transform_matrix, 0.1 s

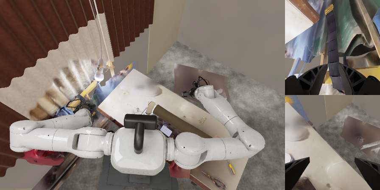R 458 -318 213, 52 14 -84, 25 -97 -1, 89. L 344 428 148, 68 31 -66, -42 91 -1, 32. Camera -153 -18 1274, 47 3 -88, 8 -100 1
right matrix: 0.817 0.252 0.519 0.458 0.208 -0.968 0.142 -0.318 0.538 -0.008 -0.843 0.213; gripper: 0.089
left matrix: -0.598 -0.424 0.680 0.344 -0.286 0.906 0.313 0.428 -0.749 -0.008 -0.663 0.148; gripper: 0.032

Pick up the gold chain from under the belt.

left matrix: -0.605 -0.424 0.674 0.320 -0.283 0.906 0.316 0.419 -0.745 0.000 -0.667 0.170
